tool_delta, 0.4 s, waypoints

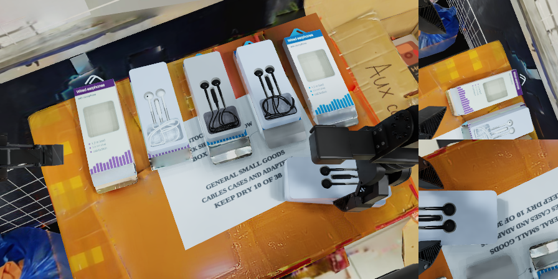R 223 661 178, -17 99 -1, -1 1 100, 72. L -259 510 171, -1 94 34, 100 1 2, 99. Camera 698, 0 94 35, 100 0 0

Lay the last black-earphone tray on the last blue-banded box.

R507530469497501518461 L500500500500500499501
